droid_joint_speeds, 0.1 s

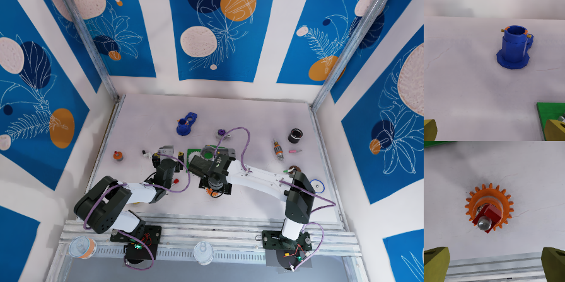R joints 65 102 87 -70 11 74, 175 -5 133, 19 1 -98, -15 -99 -4, 70. L joints -32 80 17 40 -33 -14, 332 208 99, 94 6 -34, 6 -100 -1, 81. Camera -165 18 991, 55 0 -84, 4 -100 3

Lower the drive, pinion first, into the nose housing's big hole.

[0.05, -0.04, -0.10, 0.13, 0.12, -0.05, 0.18, 0.04, 0.18, 0.06, 0.15, -0.04, 0.01, 0.12]
